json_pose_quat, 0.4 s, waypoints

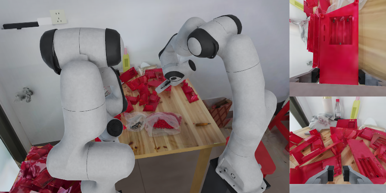R 588 -187 97, 51 39 -77, 57 -82 -4, 17. L 368 244 54, 65 17 -74, -71 -21 -67, 73. Camera -414 284 887, 74 -27 -62, -34 -94 0
{"right": {"position": [0.588, -0.187, 0.097], "rotation": [0.118, -0.899, -0.273, -0.321], "gripper": 0.017}, "left": {"position": [0.368, 0.244, 0.054], "rotation": [0.282, -0.745, 0.562, -0.223], "gripper": 0.073}}

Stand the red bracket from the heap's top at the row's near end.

{"right": {"position": [0.595, -0.185, 0.092], "rotation": [0.101, -0.899, -0.279, -0.323], "gripper": 0.018}, "left": {"position": [0.371, 0.243, 0.048], "gripper": 0.067}}
